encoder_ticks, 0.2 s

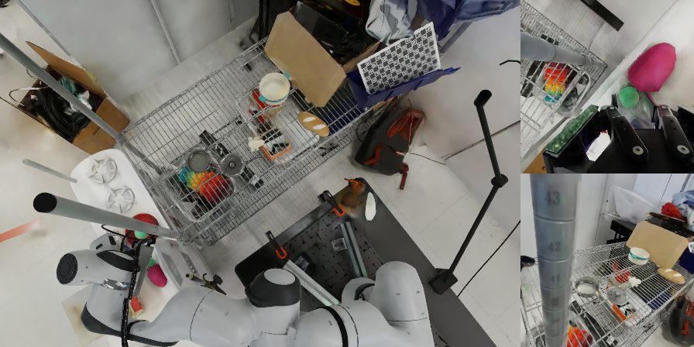R joints 63 65 -29 -51 22 98 -1, 494 542 123, -10 -19 -98, -66 74 -8, 40. Camera 313 212 1271, 19 -13 -97, -54 -84 0
2760,2783,1723,1472,2301,3167,2039,40

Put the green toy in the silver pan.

2770,2783,1720,1443,2305,3204,2059,39
